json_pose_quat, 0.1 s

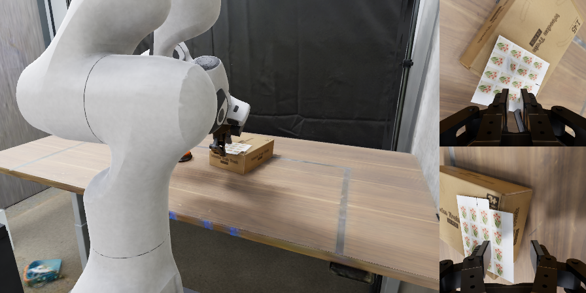R 546 -171 103, 58 8 -81, -82 3 -58, 42. L 598 -119 153, 21 -45 -87, 38 -78 50, 14. Camera -298 -520 427, 86 38 -34, 40 -92 0
{"right": {"position": [0.546, -0.171, 0.103], "rotation": [0.244, -0.672, 0.674, -0.184], "gripper": 0.042}, "left": {"position": [0.598, -0.119, 0.153], "rotation": [0.254, 0.942, 0.214, 0.055], "gripper": 0.014}}

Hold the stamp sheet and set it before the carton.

{"right": {"position": [0.564, -0.169, 0.085], "rotation": [0.249, -0.671, 0.673, -0.188]}, "left": {"rotation": [0.254, 0.942, 0.214, 0.054]}}
